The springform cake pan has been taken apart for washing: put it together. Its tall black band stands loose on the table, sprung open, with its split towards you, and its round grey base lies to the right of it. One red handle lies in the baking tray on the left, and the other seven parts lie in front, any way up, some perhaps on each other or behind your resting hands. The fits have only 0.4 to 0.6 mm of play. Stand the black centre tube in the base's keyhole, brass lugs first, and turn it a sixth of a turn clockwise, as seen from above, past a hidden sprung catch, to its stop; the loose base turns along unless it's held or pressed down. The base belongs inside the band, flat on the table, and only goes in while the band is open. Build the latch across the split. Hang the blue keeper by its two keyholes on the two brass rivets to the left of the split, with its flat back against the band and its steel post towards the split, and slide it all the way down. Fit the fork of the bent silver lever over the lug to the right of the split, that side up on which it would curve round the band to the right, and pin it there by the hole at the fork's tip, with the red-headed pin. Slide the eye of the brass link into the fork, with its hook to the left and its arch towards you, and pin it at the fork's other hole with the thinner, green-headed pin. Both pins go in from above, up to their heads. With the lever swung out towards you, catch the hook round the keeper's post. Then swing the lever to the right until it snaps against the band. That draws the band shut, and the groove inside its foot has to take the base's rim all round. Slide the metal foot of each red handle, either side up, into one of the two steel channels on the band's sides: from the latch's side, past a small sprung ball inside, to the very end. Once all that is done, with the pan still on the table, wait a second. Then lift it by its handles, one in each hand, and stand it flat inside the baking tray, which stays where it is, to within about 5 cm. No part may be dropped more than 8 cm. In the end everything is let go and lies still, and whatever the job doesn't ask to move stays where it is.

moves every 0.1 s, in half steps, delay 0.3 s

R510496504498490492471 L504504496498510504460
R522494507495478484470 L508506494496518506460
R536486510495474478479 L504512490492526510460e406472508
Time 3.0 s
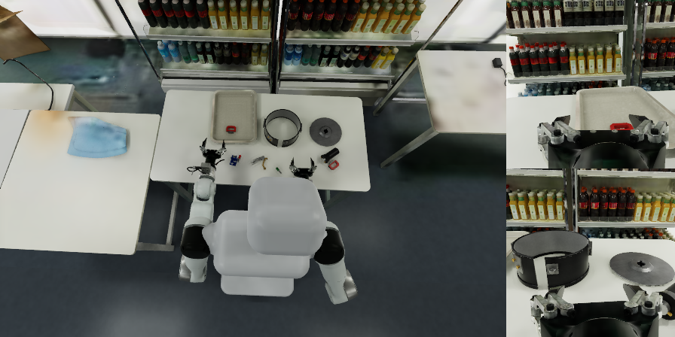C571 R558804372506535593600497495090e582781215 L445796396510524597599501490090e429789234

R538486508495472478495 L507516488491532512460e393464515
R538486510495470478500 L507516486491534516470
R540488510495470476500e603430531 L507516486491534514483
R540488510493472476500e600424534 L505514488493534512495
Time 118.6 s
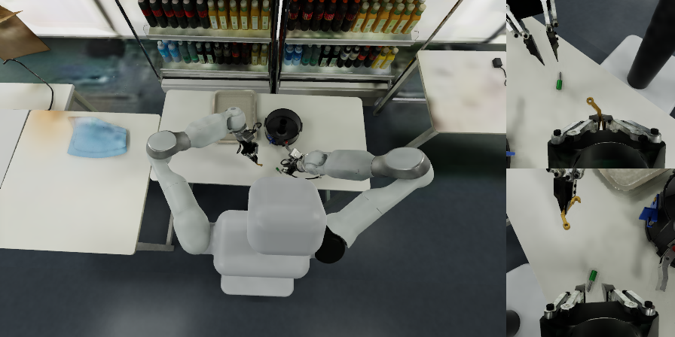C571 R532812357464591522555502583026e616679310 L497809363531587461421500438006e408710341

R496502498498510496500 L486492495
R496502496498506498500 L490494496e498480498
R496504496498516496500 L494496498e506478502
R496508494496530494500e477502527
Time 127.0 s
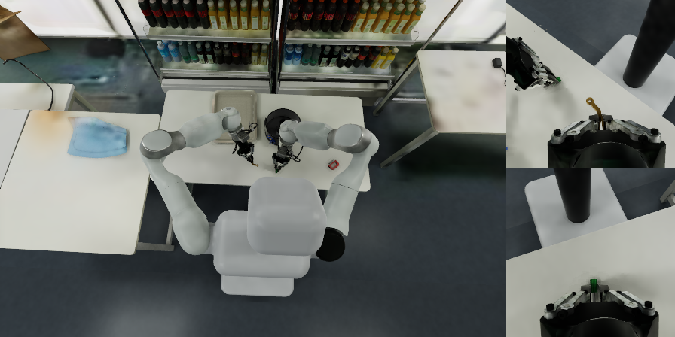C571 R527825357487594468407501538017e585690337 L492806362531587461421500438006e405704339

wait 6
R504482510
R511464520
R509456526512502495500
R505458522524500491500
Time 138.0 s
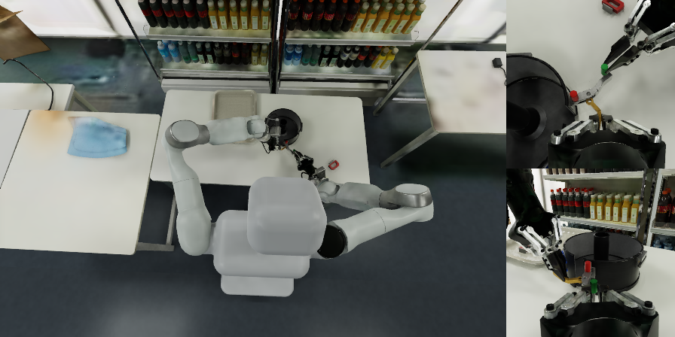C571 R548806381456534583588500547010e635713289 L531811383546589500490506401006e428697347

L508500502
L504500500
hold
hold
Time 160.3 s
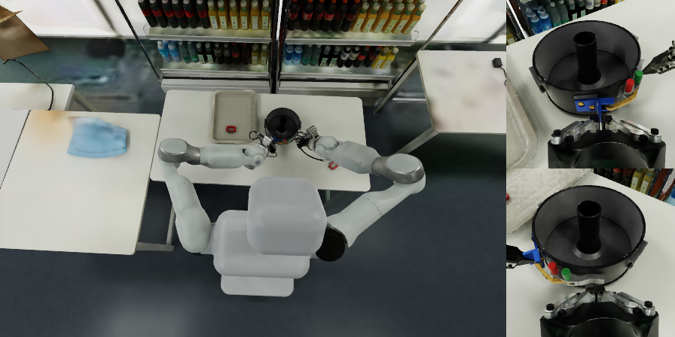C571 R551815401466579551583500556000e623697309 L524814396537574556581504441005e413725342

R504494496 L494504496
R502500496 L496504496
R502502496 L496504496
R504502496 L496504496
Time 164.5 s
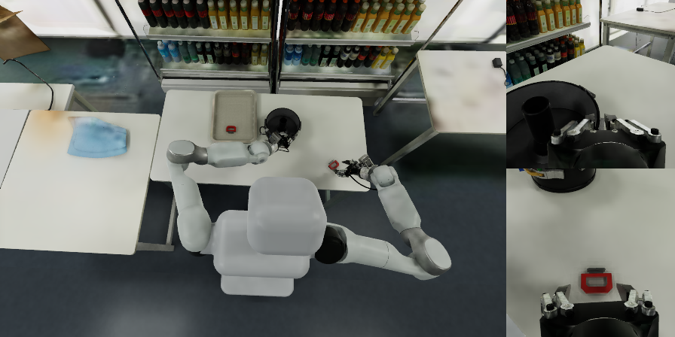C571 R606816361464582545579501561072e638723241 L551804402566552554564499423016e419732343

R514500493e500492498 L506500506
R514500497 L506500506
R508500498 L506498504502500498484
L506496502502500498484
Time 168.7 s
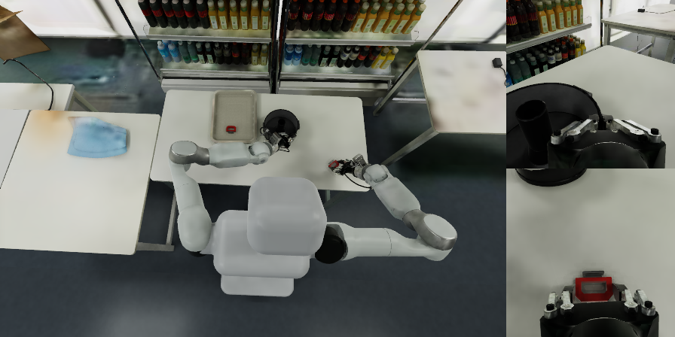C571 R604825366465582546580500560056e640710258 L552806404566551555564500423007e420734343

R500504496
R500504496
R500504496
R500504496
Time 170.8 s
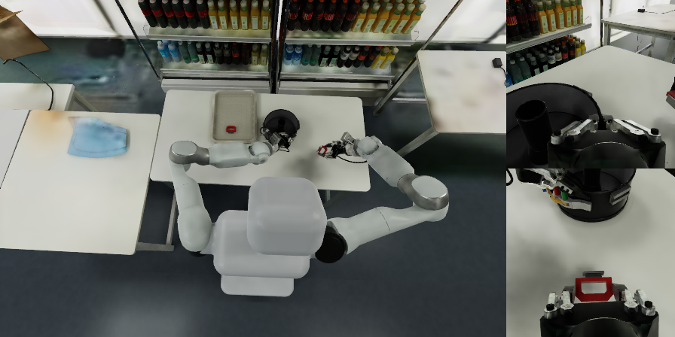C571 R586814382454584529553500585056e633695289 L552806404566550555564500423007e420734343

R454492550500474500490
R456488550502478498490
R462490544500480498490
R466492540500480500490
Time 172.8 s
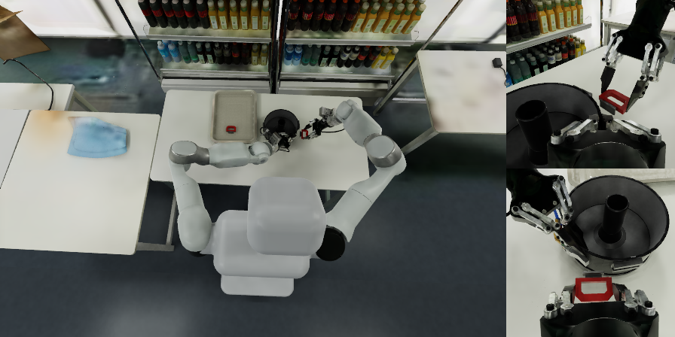C571 R563810405450587504510501599056e609696324 L552806404566550555564500423007e420734343

R494494504
R494494504
R494494502
R494494502
R496496502
R496496502
R496496502
R496496502
R496496502
R496498502
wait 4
R500500506500494500490
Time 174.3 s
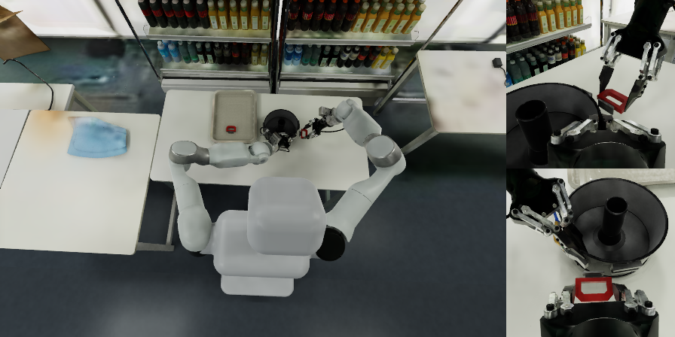C571 R563810405450586504510501599056e608697325 L552806404566550555564500423007e420734343

R498500510500486500490
R501502514500484500490
R503504516500486500490
R505504516500490500490
R503502516500494500490
R501502514
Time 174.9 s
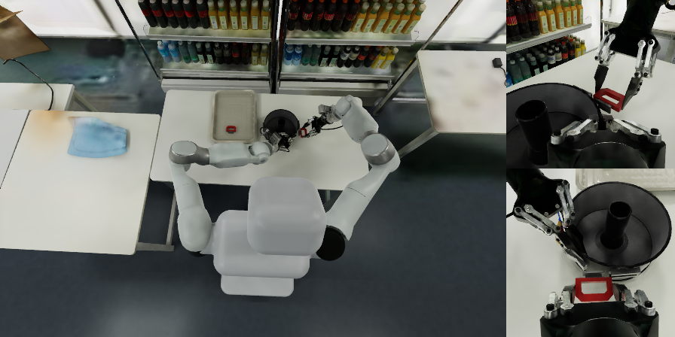C571 R562810407449586499500501600056e605699328 L552806404566550555564500423007e420734343

R501502512
R501502512
R501500516
R501500516
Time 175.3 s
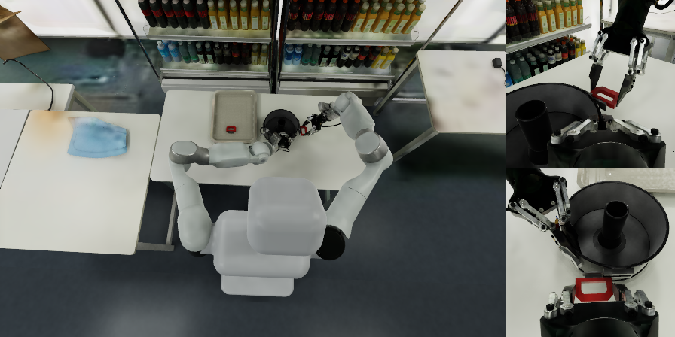C571 R562810409449586497496501600056e601702331 L552806404566550555564500423007e420734343

R501502518 L502500496
R503502522 L504500496
R505502524 L506500494
R505500524 L506500492
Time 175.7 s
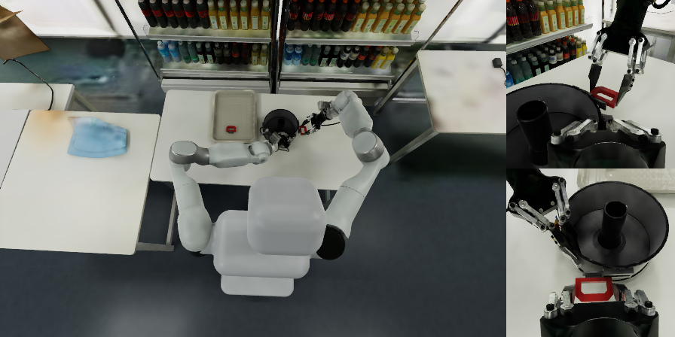C571 R562810410449586495495502600056e600704332 L551806404566550556565500424007e420734343

R505502516 L506502494
R505502514 L506502494
R505502514 L504502494
R505502516 L504502494
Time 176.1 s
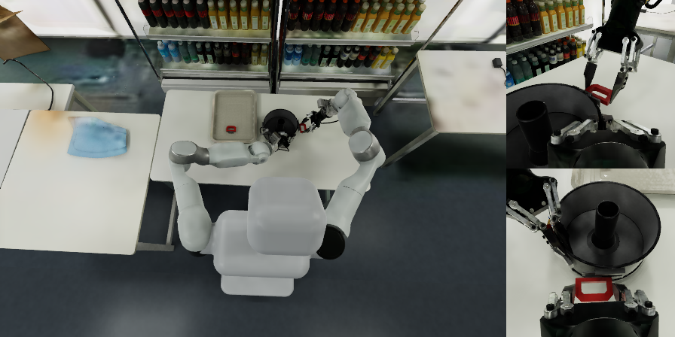C571 R561810414449586497496501600056e597706334 L551806405566550556565500424007e420734343

R505502514 L504502494
R505502514 L504502494
R503502516 L504502494
R503502516 L504502494
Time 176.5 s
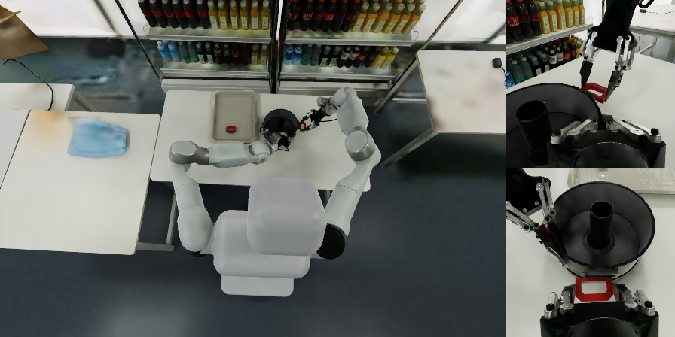C571 R561810416449586497496501600056e595709336 L551806405566550556565500424007e420734343

R503502514 L504500496
R503502514 L504500496
R503500514
R502502508
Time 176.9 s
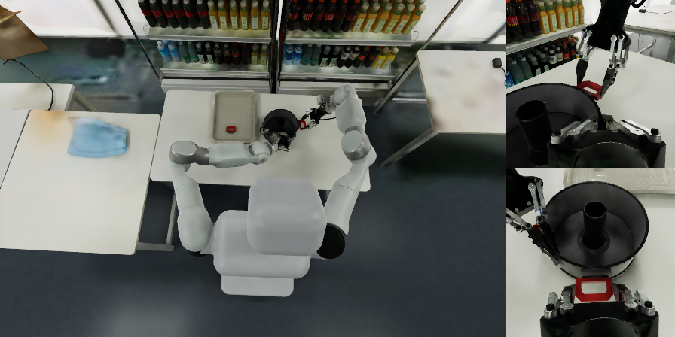C571 R561810419449586497496501600056e592711337 L552806404566550556564500424007e420734343

R502502506
R500502506e496492502
R500502506e496492502
R502502506
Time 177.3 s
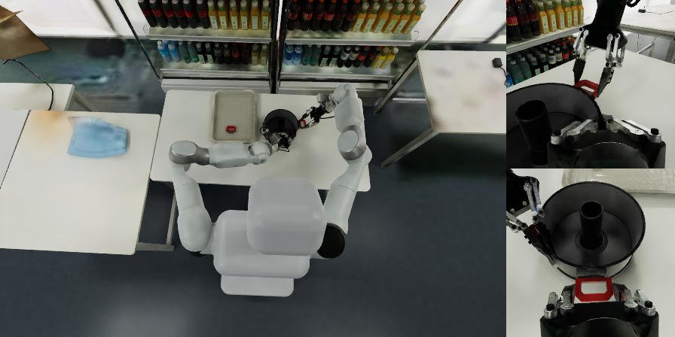C571 R562810420449586496495502600056e590714338 L552806404566550555564500423007e420734343

R502500506
R502500506
R502502506
R502502506502502500518 L502500498500502500514
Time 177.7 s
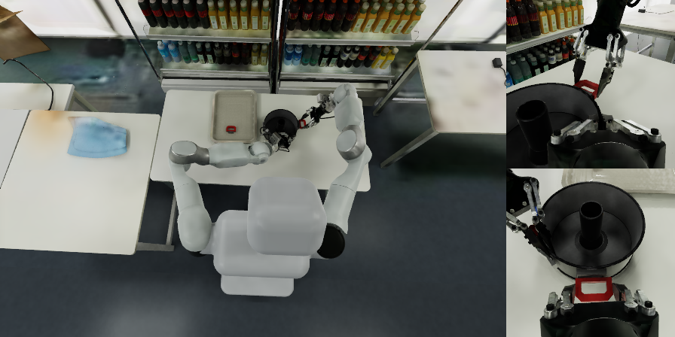C571 R562810420449586496495502600056e589713338 L552806404566550555564500423007e420734343

R502500506502502500518 L502500498500502500514
R500500504502502500515 L500502500500500500512
R502500500500500498505 L494506504
R504502498 L492508504
R504502500 L490510504
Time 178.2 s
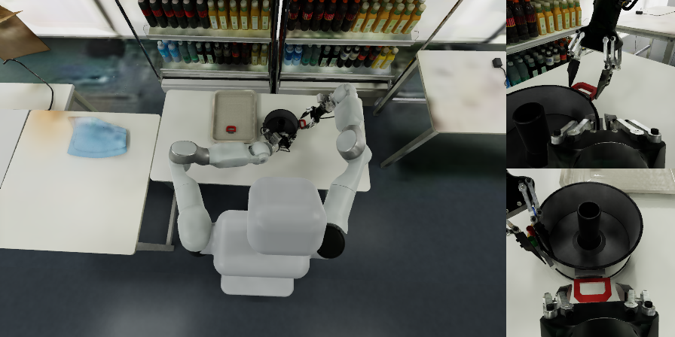C571 R561810421449586497496501600070e589713338 L553805403567550555563499423018e420734343

R504502500 L490510504
R510480498 L486488501
R516458493498500500500 L480468495
R493448482500508506500 L456464500498504506500
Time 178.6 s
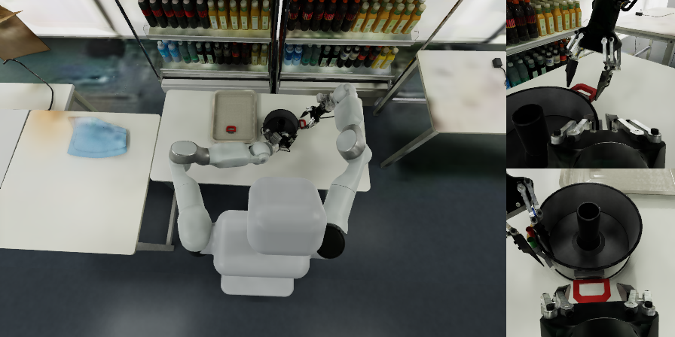C571 R561809421449586497496501600072e589712338 L553805403568549555563499423020e420733343

R465456472501516512500 L434476503496508510500
R454468460499512512500 L428484511498506510500
R444478458501512512500 L430492509497508512500e447476478
R440484459501516514500 L424498507495510514500e447476476
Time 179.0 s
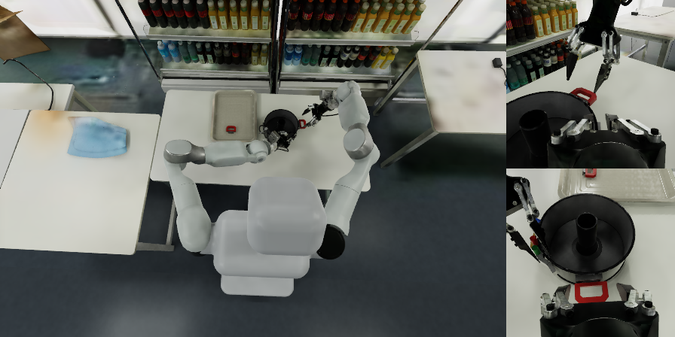C571 R561802420447585501501500600072e594705335 L549799401568551552561499421020e415729342

R436486451501516516500 L417494516495508512500
R456492466500510510500 L443498513498504508500
R454500466500510510460 L442500511498504510505
R444506466501516512460 L432504503495510512505
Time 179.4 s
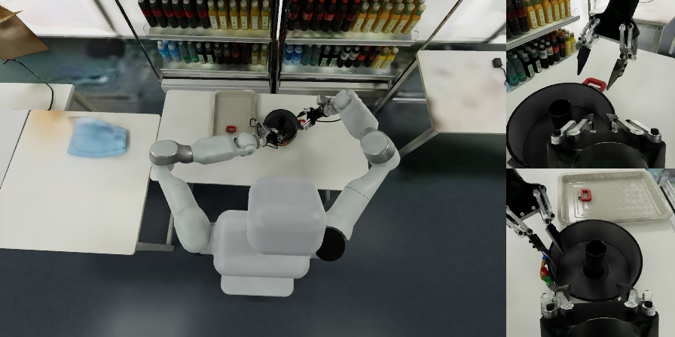C571 R550797414440579508512499599072e604695327 L536796402568558545554501416020e405723338

R434508453501518514460 L413496516497510512500
R454504466500510510478 L437500517498504510500
R456510466500508510490 L437502515496504510500
R449516470503516512500 L428500505495508512500
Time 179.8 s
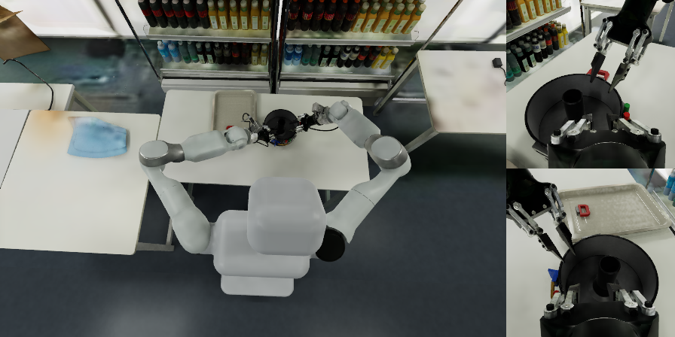C571 R540797408435574517523498597037e611692322 L526795401568563538547502412024e399717335

R436526455499518514500 L407496518495506514500
R448528460499512512500 L411498518495510514500
R465528472498506508500 L411502522495510514500
R473526483500506506500 L409502524495508514500
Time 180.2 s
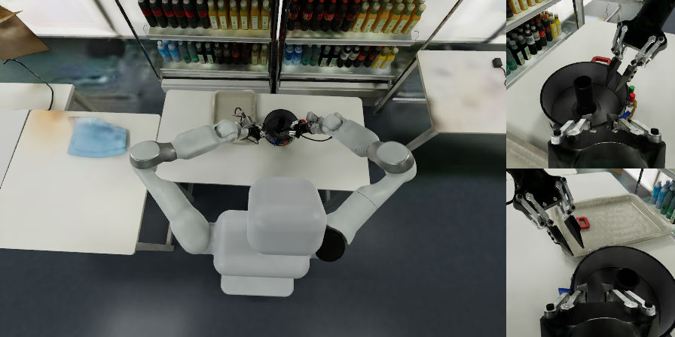C571 R530799403432568525533498594022e615693318 L514794402566568532541503409024e394711331

R482526493 L411510528495510516500
R488528495 L411516534495512516500
R494526502 L416518536495510516500
R496516502500502500479 L420524540495510516500
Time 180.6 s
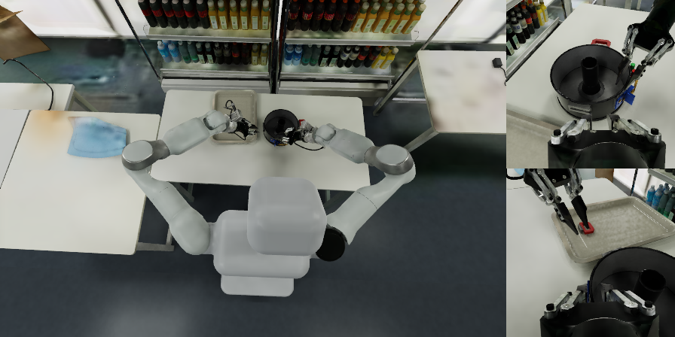C571 R523804399429565529538500592022e616697318 L499793404563575522531502405024e391705329

R500506500500502500479 L426528543495512516500
R500500500498500500488 L426534545495512516500
R500502498498500500495 L426534547495512516500
R500502500500500500495 L426536547495510518500
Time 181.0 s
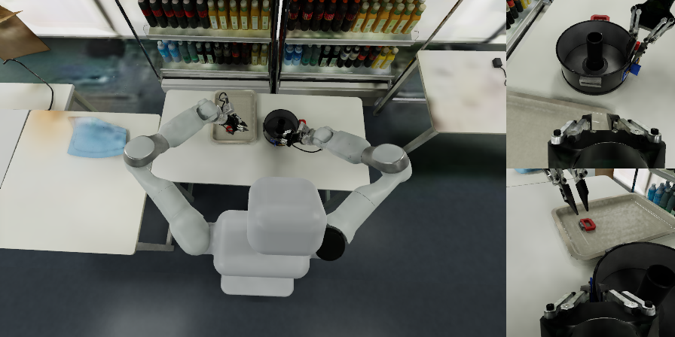C571 R522808399429564529539500592009e615699319 L485796408556582511519501402024e394702331

R502502500500500500495 L426538545493510518500
L430536543493510516500e551532532
L436534541495508514500e547536526
L449528534496504510500
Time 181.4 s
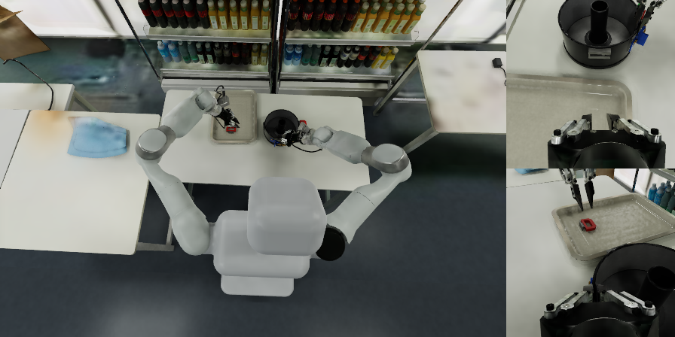C571 R522808399429564529538501592006e614699320 L474802416548588502507498400024e403702338

L457522528498504508500
L465516520498502506500
L467516515498500506500
L471514513498500506500
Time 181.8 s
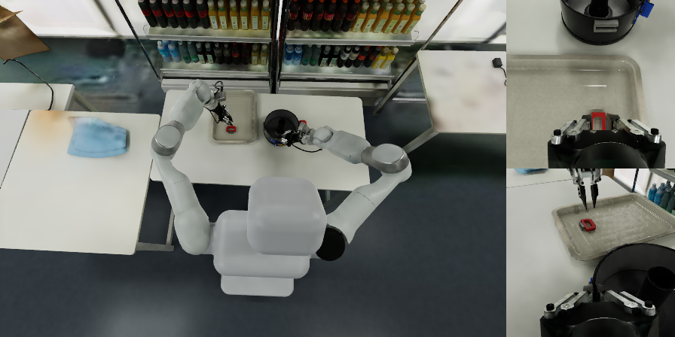C571 R522808399429564529538501592006e614699320 L465807422541591495498495400024e413708343

L474514511498500506500
L476512511498500504500
L476512511498500504500
L474512511498500506500
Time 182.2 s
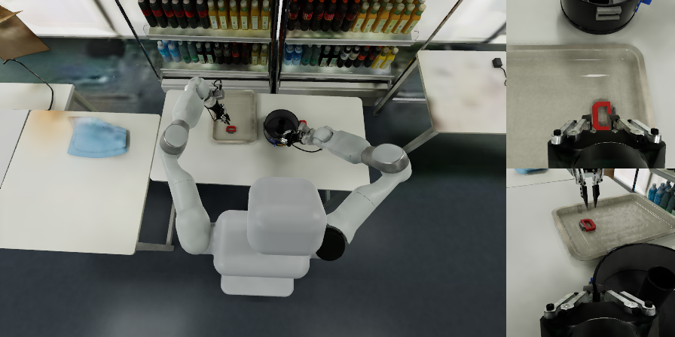C571 R522808399429564529538501592006e614699320 L461809424538592492495494400024e419711346

L476510509
L482508507
L484506505
L488504501
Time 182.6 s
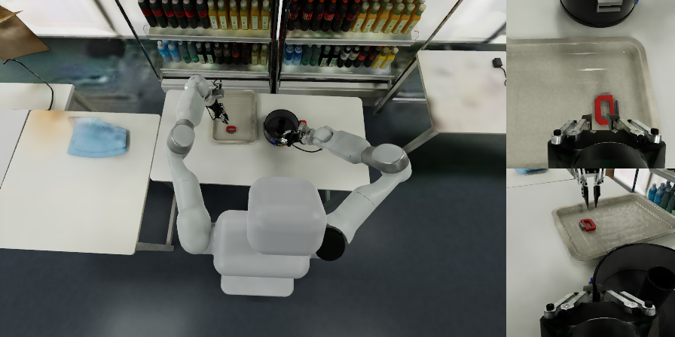C571 R522808399429564529538501592006e614699320 L458810426535593490493492401024e424714347

L490504500
L490504500
L488502503
L488502503
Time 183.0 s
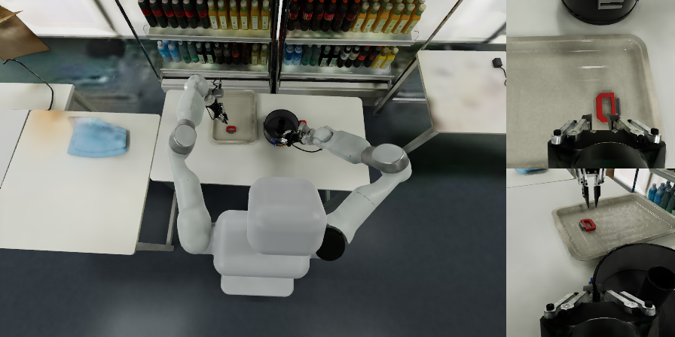C571 R522808399429564529538501592006e614699320 L458811426535593490493492401024e425715347

L488504503
L488504503
L488502505
L488502505
L488504503
L490504500
L490504500
L490504500
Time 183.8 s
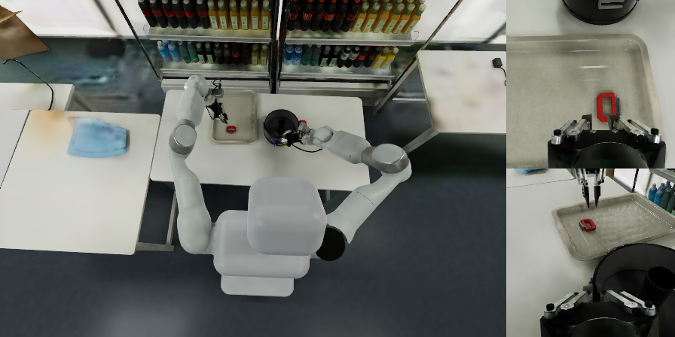C571 R522808399429564529538501592006e614699320 L457811427535593491493493401024e425715347

L490504500
L492504500
L492502500
L494500502
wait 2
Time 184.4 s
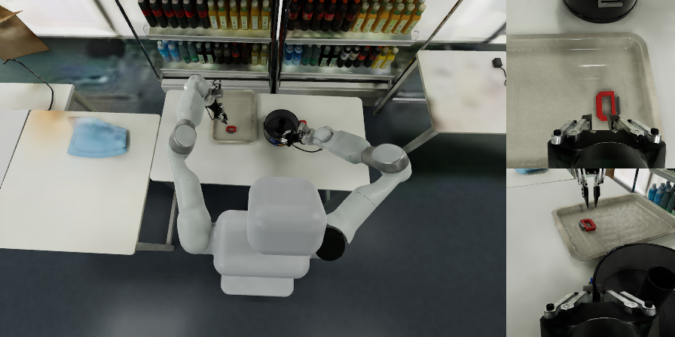C571 R522808399429564529538501592006e614699320 L457811426535593490494492401024e425715347

hold
hold
L512518495
L522532493
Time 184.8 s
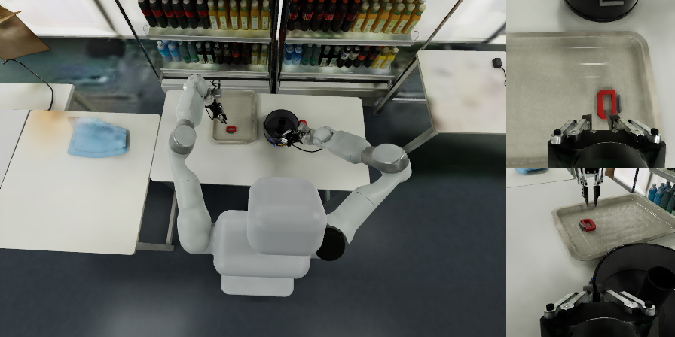C571 R522808399429564529538501592006e614699320 L456811427534593491494492400024e425715347

L520530489
L516524493498500502500
L512520497
L512522497
L506518498
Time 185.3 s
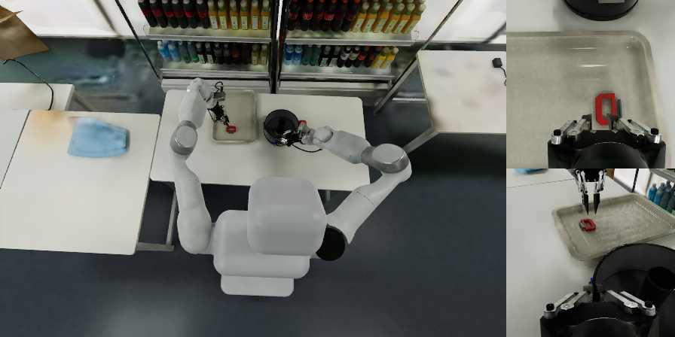C571 R522808399429564529538501592006e614699320 L459816426534593491494492400024e425717347

L504516498
L506514500
L506514500
L506514500
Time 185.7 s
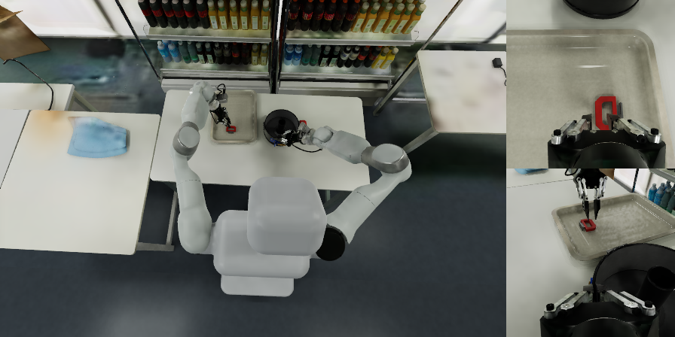C571 R522808399429564529538501592006e614699320 L461819425534594490495492401024e427719348

L502510500
L502504500500498500476
L500502502502500500476
L500500502502500500486
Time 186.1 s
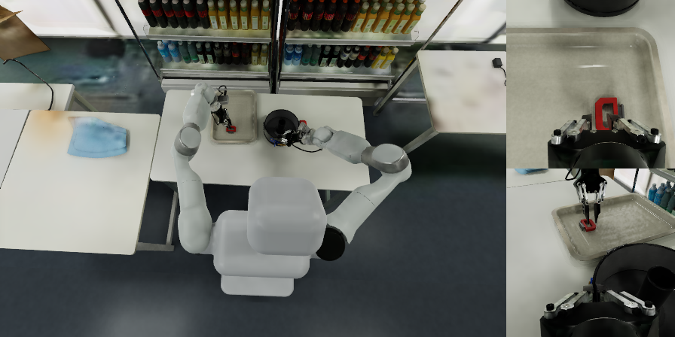C571 R522808399429564529538501592006e614699320 L462822425534594490495491401024e428720348

L498500502500500500491
L498500502500500500491
L500500500500500500491
hold
